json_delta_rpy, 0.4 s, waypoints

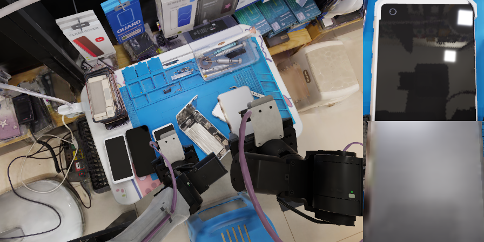R 171 -135 213, 56 1 -83, 5 -100 1, 76. L 182 40 19, 51 5 -86, 10 -100 0, 66. Camera 156 23 745, 15 -5 -99, -30 -95 0

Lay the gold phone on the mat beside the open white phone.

{"right": {"position": {"x": 0.0, "y": -0.1, "z": 0.0}, "grip": 0.68}, "left": {"position": {"x": 0.2, "y": -0.3, "z": 2.7}, "rotation": {"roll": 0.8, "pitch": -0.7, "yaw": -0.5}, "grip": 0.90}}
